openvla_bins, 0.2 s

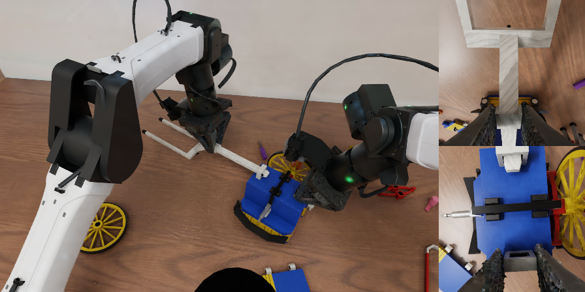R 162 87 549, -39 43 81, 58 -57 58, 26. L -13 -4 634, 18 78 60, 58 -57 58, 19. Camera 567, 3 -70 -71

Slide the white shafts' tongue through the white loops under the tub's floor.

128 128 128 128 128 128 40 134 130 125 128 128 128 12
